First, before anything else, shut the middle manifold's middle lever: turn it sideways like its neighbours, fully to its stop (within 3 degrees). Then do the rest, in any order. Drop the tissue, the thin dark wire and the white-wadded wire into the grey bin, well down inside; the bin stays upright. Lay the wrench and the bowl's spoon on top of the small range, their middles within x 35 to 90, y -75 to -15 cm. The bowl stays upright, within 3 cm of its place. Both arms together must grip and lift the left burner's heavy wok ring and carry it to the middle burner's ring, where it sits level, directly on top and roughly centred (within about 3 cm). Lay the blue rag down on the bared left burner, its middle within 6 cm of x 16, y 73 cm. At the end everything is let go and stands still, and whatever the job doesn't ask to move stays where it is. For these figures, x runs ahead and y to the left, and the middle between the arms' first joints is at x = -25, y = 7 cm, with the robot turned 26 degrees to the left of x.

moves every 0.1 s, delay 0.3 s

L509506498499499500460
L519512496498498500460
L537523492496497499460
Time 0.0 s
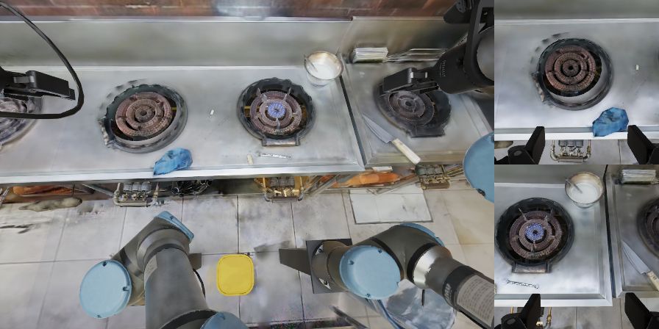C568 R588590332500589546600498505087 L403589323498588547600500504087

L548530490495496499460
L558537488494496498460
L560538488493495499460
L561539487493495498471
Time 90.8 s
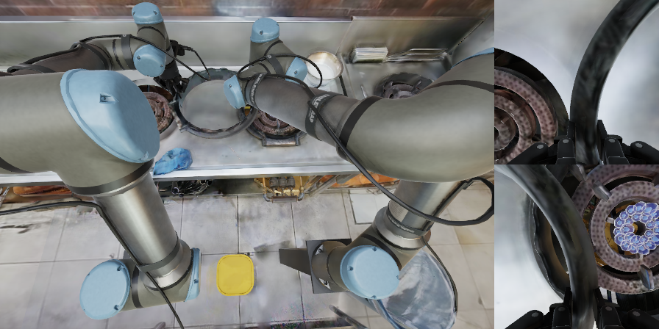C568 R516672382499600499598501482023 L437674396500600499598500482023

R562499506 L551496509
R563499506 L551496509
R563498506 L551496509
R562498506 L551497509
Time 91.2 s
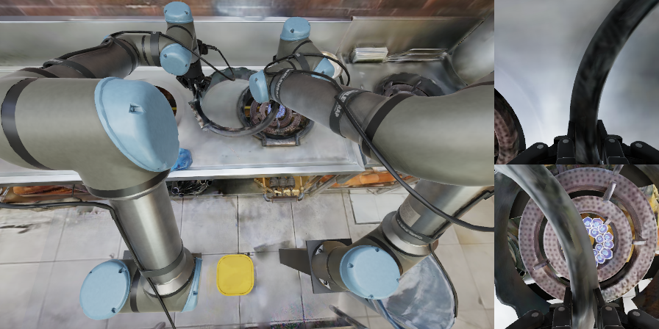C568 R537672384499600499598501482023 L457674398500600499598500482023

R562498505 L550497509
R558499505 L547498508
R555499504 L543498508
R544505504 L533504507
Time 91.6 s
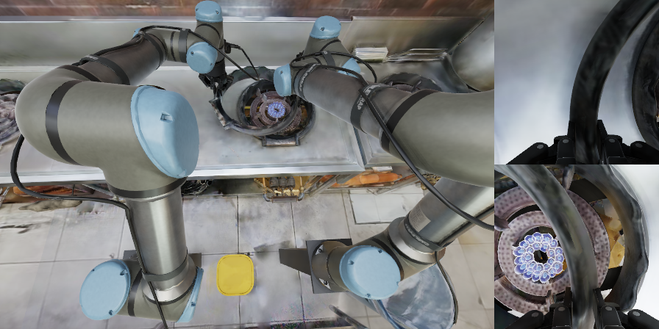C568 R558672387499600499598501482023 L478674400500600499598500482023

R537511503 L525509507
R524519502 L512516505
R519522501 L507519505
R511520500 L499518504
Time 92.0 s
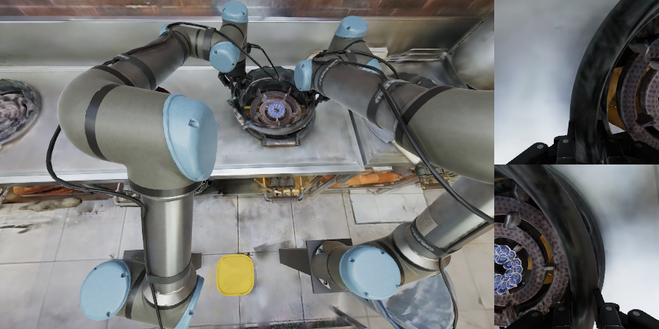C568 R574674388499600499598501482023 L495675402500600499598500482023

R509516500 L497514504
R506510499 L494507503
R506507499 L494505503
R506504499 L494502503
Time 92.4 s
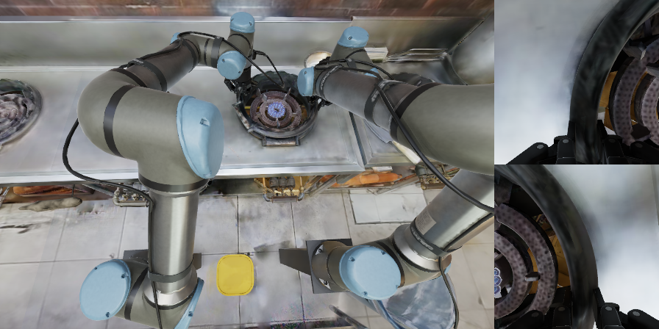C568 R579681389499600500598501482023 L499682402500600499598500482023

R506504500 L494502504
R506503499 L494501503
R506503499 L494502503
R506502499 L493501503
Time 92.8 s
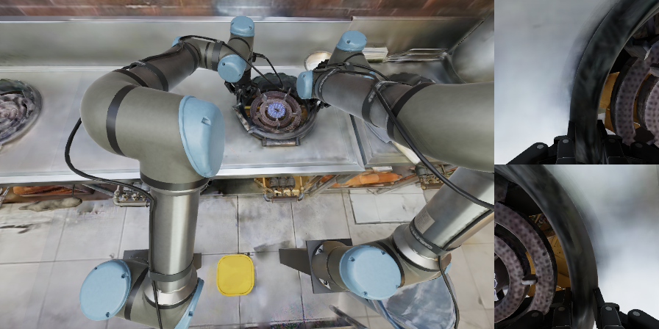C568 R579683389499600500598501482023 L499684402500600500598500482023

R506501499 L493501503
R505501499 L493501502
R505501499 L493501502
R506500499 L493501502
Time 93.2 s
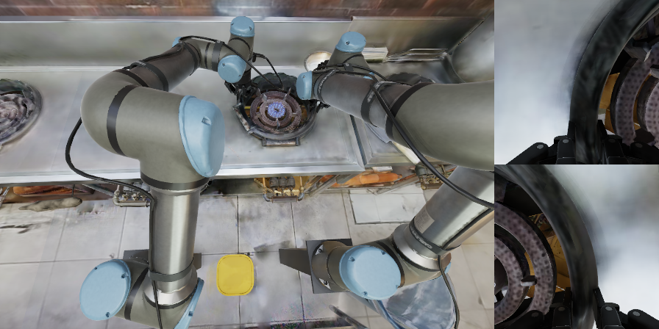C568 R579684389499600500598501482023 L499685402500600500598500482023

R506500499 L493501502
R505500499 L493501502
R505500499 L493501502
R505500499500500499524 L494501502500500501524
R504500499500500499524 L495501502500500501524
R504500499500500499524 L495501502500500501524
R500500500500500500516 L499500501500499500516
R500489500 L499488501
R500478500 L499478501
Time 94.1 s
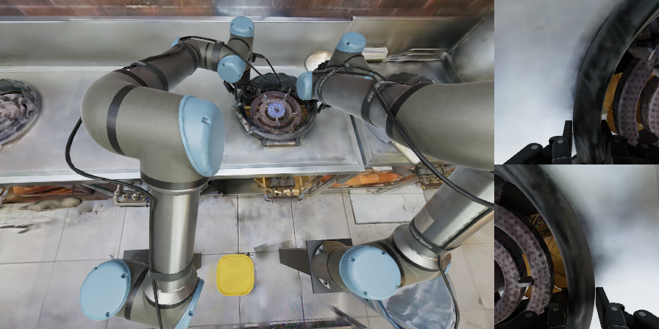C568 R580684389500600500598500482031 L499685403499600500598501482031

R501456499 L498457500
R501443498 L498444500
R508436487 L490444492501504499540
R515440477 L483454485500507499540
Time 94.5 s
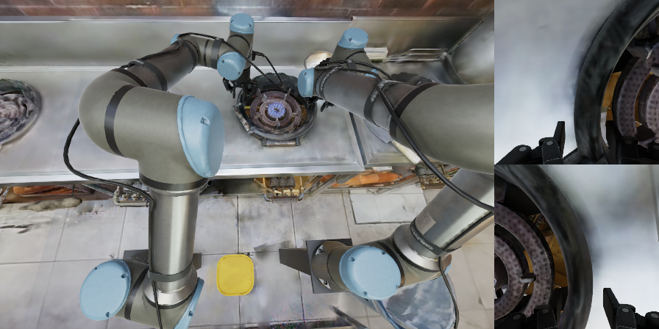C568 R580679388500600499598500482047 L498681402499600499598501483047

R523449464 L468472470499514498538
R526457459 L459483460498519497525
R522469464 L451492452498523496514
R517477473 L450494451498523496500
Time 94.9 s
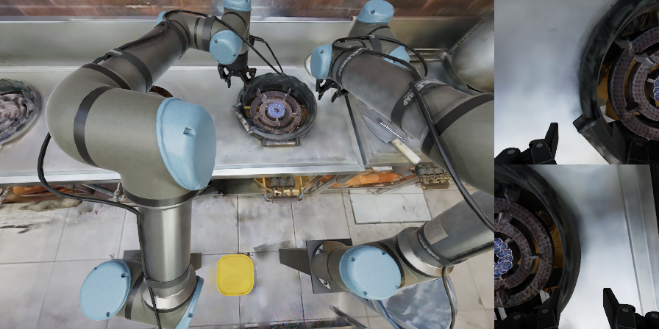C568 R583658383500600500598500482047 L494664398500600499597500476067

R508489487 L449496449498523497500
R504495494 L448496449498524497500
L449496449498524497500
L448496449498524496500
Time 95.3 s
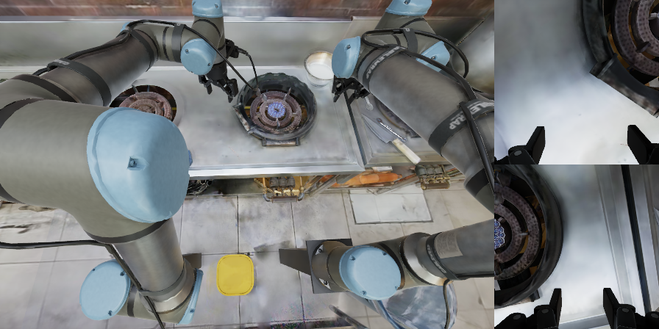C568 R590648372499600500598500482047 L480662383503600496588495454087

L449497449498523496500
L448496449498523497500
L449499449498523497500
L448502448497524497500
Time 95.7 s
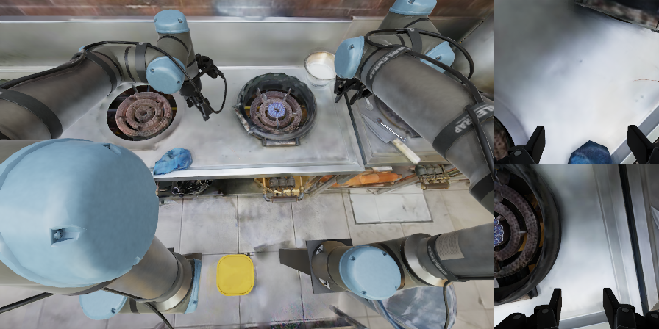C568 R591647370499600500598500482047 L459661361506599490567489427087

L452510452498517498500
L455516456499510499500
L466517467
L475514476
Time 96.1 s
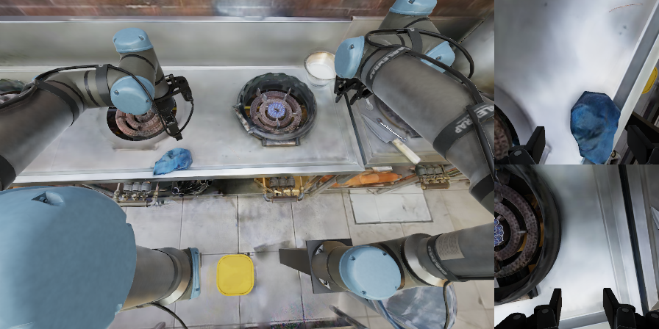C568 R591647370499600500598500482047 L440662343506599485542484411087

L488507489
L495502496
hold
hold
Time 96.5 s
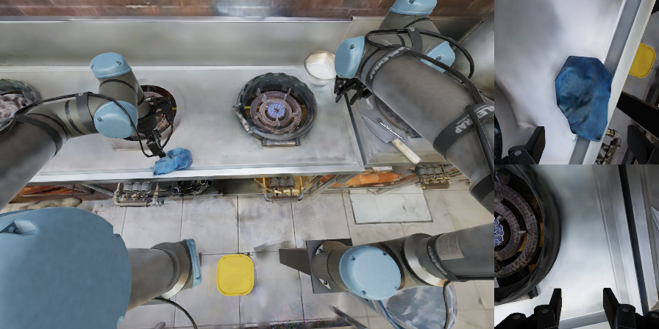C568 R591647370499600500598500482047 L428668331506599484537483409087

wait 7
L500511496500498500500
L501521492500496500500
L503534489500495500500
L504538490500496500500
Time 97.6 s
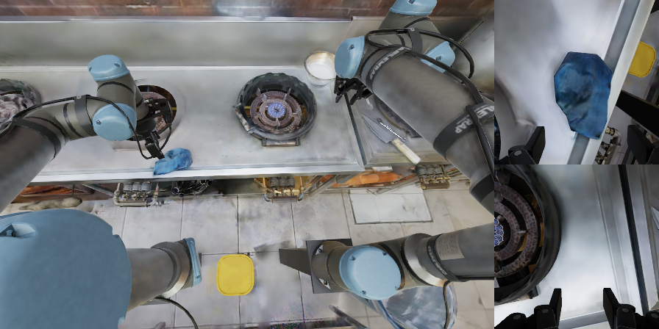C568 R591647370499600500598500482047 L428668330506599484537483409087

L503535492
L502529494
L502520496
L502516496
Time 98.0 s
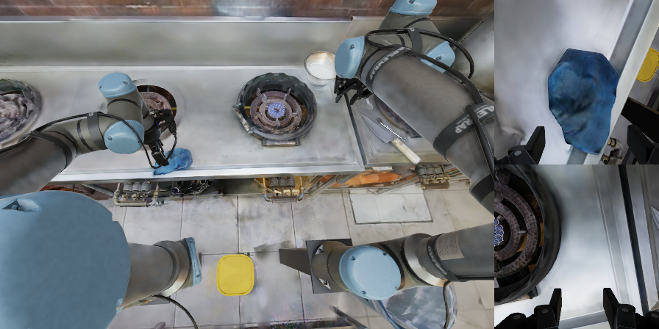C568 R591647370499600500598500482047 L429679327507599485542484411087

L502513497
L501513496
L501509497
L501505498
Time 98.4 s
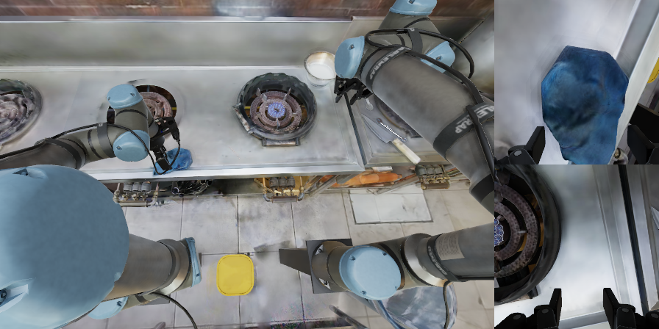C568 R591647370500600500598500482047 L429686326507599485542484411087

L501503499499500499460
L501503499499500499460
L500502499499500500460
L500502498500500500460
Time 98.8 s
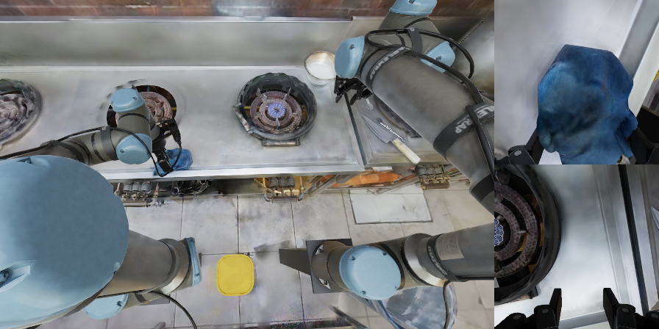C568 R591647370500600500598500482047 L429689326507599485542484411086

L500502498500500500460
L501502498500500499460
L501502498
L500502498
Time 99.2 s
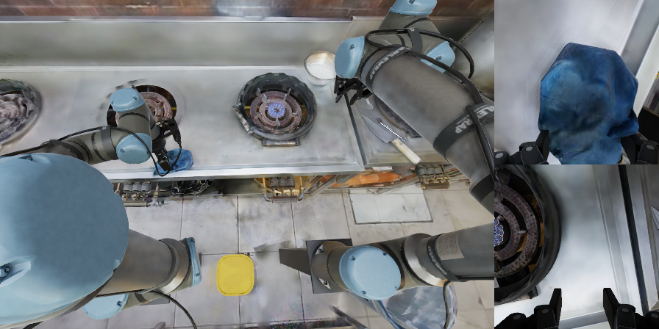C568 R591647370500600500598500482047 L429689326507599485542484411074

L500502498
L500502498
L501489497
L501477497
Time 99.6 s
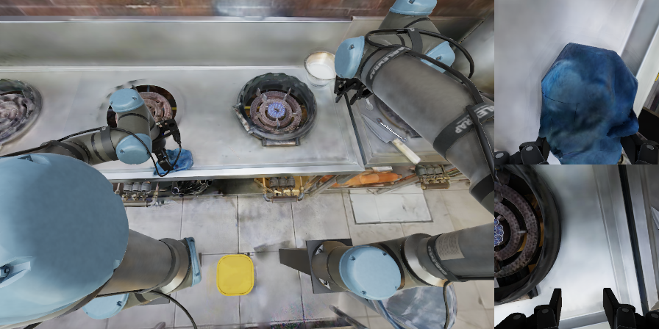C568 R591647370500600500598500482047 L429689326507599486542484411074

L500459498
L500452499499500500460
L500453500500500500460
L500461500500500500460
L500479500500500500464
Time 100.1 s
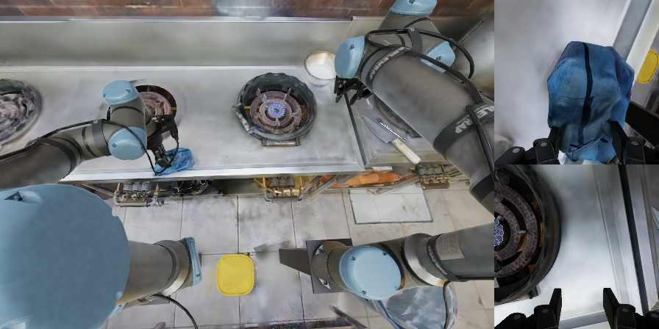C568 R591647370500600500598500482047 L430679325508599485542483411051

L500491500500500500480
L500501500500500500494
hold
hold
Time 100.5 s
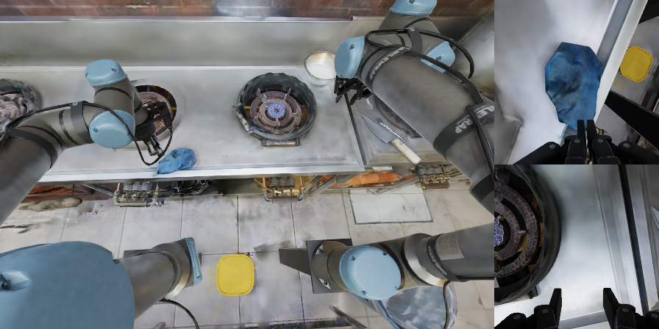C568 R591647370500600500598500482047 L429666325507599485542483411003

hold
hold
hold
hold
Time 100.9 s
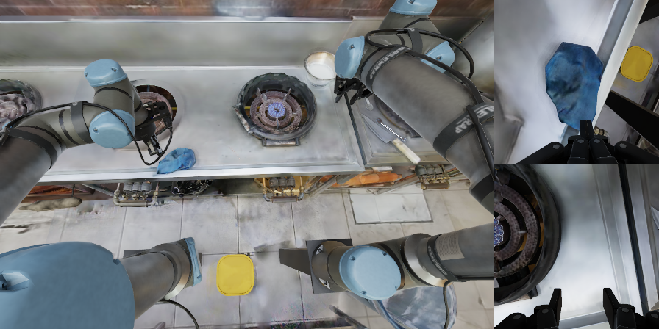C568 R591647370500600500598500482047 L429666326507599485542483411000

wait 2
L500500500500500500540
L500500500500500500540
L500500500500500500540
L500500500500500500540
L500500500500500500540
L500500500500500500540
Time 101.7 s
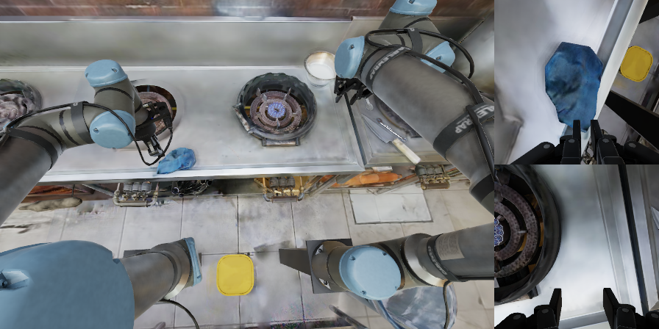C568 R591647370500600500598500482047 L429667325507599485542483411020

L500500500500500500537
L500500500500500500525
L500500500500500500514
hold
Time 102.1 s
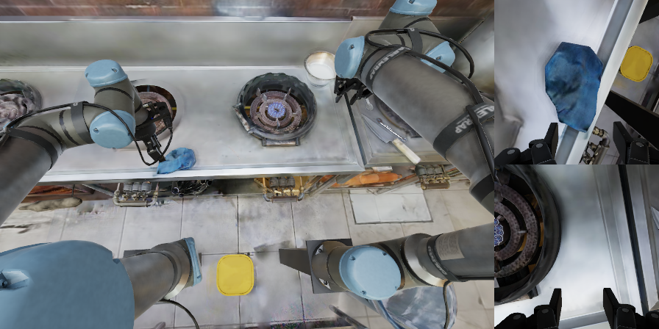C568 R591647370500600500598500482047 L429667325507599485542483411067

hold
hold
hold
hold
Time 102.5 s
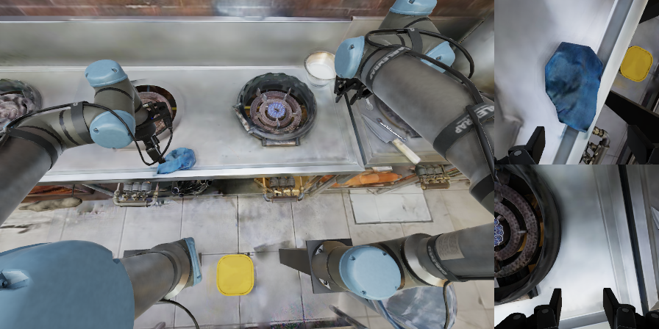C568 R591647370500600500598500482047 L429667325507599485542483411087

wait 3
L503511503
L506522506500501500500
L508535505
L507539503500502500500
L505537499
L504531498
L502521497
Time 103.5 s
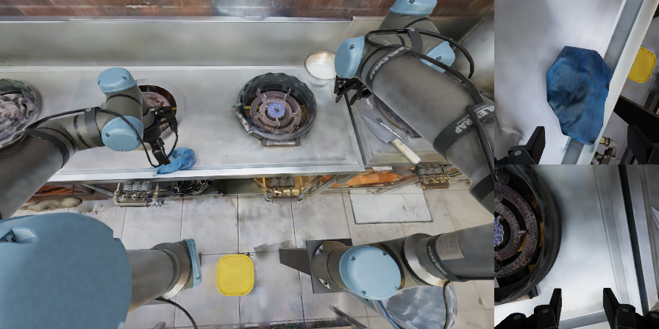C568 R591647370500600500598500482047 L431675327507599485541483410087

L501515497
L501511498
L501512498
L501508499
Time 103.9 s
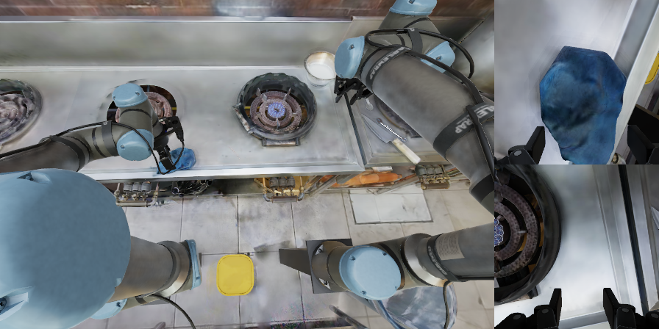C568 R591647370500600500598500482047 L433686326507599485540483410087

L500503499
L500501500500500500460
L500501500500500500460
L500501500500500500460
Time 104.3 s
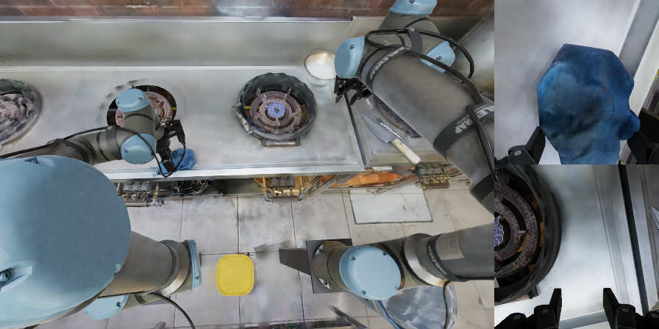C568 R591647370500600500598500482047 L433689326507599485540483410087

L500500499500500500460
L500500499500500500460
L500500500500500500460
hold
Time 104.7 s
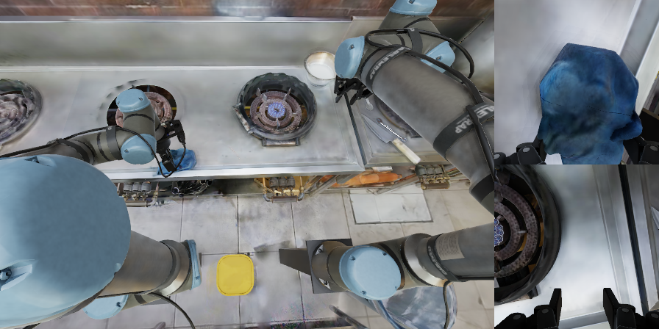C568 R591647370500600500598500482047 L433689326507599485540483410078

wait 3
L500488500
L500475500
L500457501
L500449501
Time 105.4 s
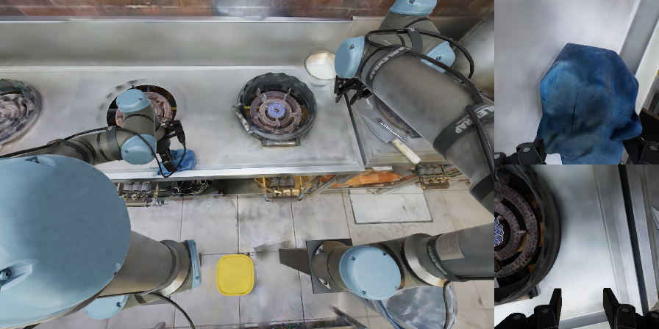C568 R591647370500600500598500482047 L433689326507599485540483410077

L500452501
L500460501
L500479501
L500490501
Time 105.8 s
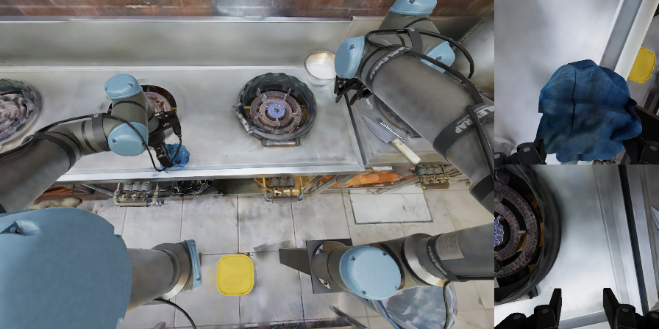C568 R591647370500600500598500482047 L433677326507599484540483410077

hold
hold
hold
hold
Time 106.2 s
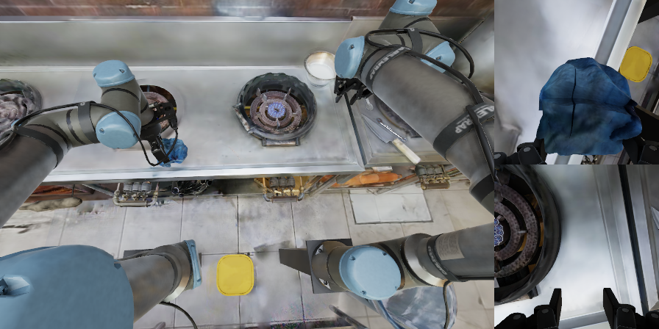C568 R591647370500600500598500482047 L433667326507599485540483410077

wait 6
L494500507
L488500515
L477500529
L470501536
L463501545
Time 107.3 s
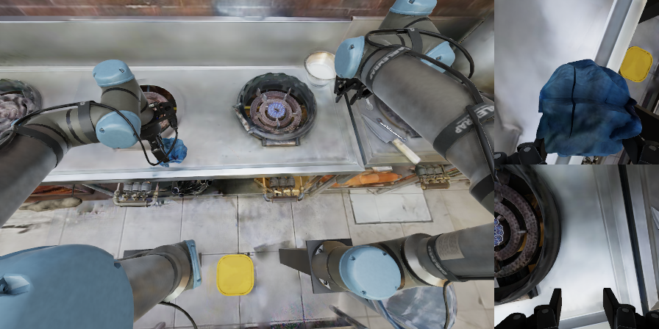C568 R591647370500600500598500482047 L432667327507599485540483410076

L461501548
L459500551
L458500551
L458500551
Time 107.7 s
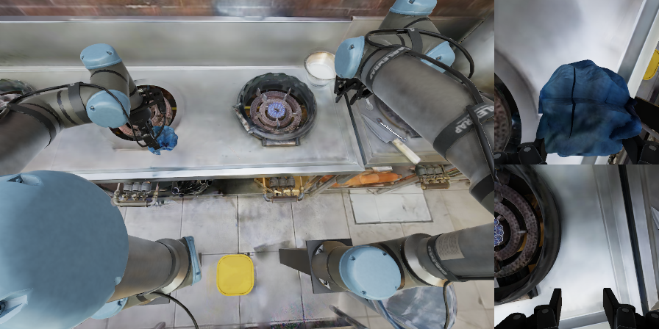C568 R591647370500600500598500482047 L421667341507599485540484410076

L459501551
L459501551
L458502551
L460504548
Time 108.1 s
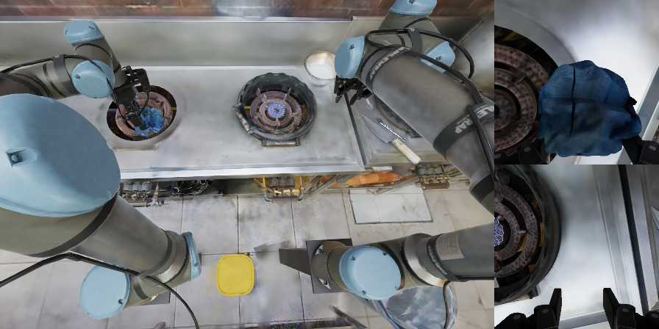C568 R591647370500600500598500482047 L407667360507599485540484410076

L462507546
L471519534
L478530525
L489541511
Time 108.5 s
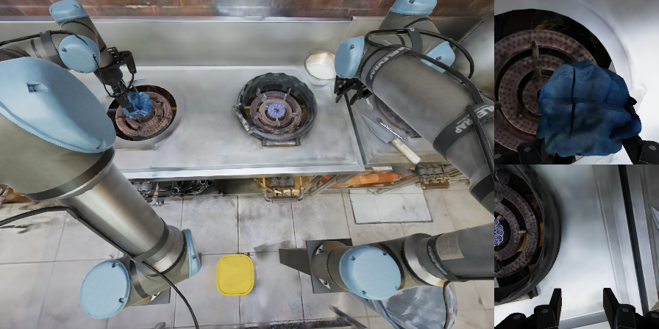C568 R591647370500600500598500482047 L392667378507599485540484410076

L494543506
L499540500
L499535499
L499526499
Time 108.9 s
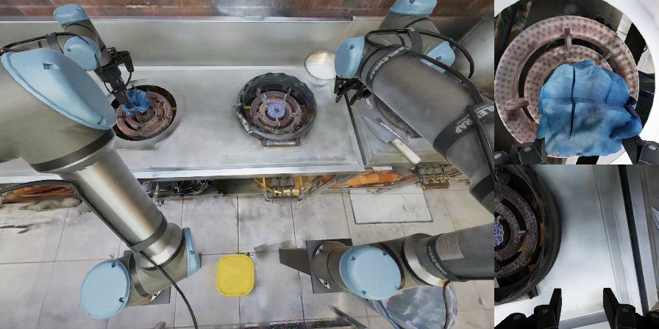C568 R591647370500600500598500482047 L385678387507599485540484410076

L499522499
L500514497
L500500500500500500490
L500500500
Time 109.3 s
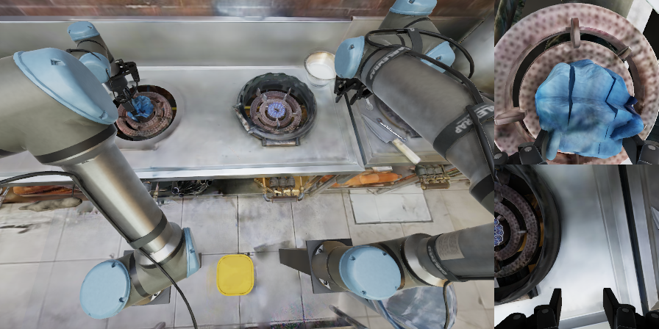C568 R591647370500600500598500482047 L385688387507599486540485410075

L500500500500500500509
L500499499500500500510
L500499500500500500510
L500499499500500500505
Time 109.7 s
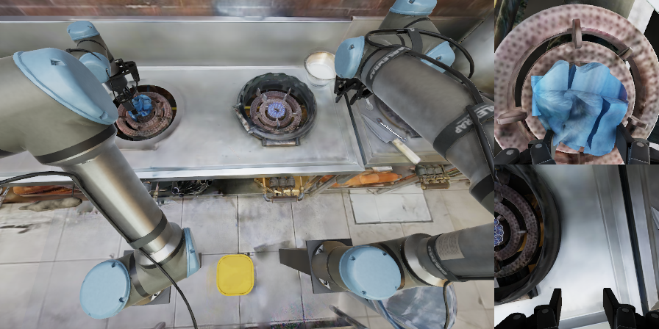C568 R591647370500600500598500482047 L385687388506599487540485410062

hold
hold
hold
hold
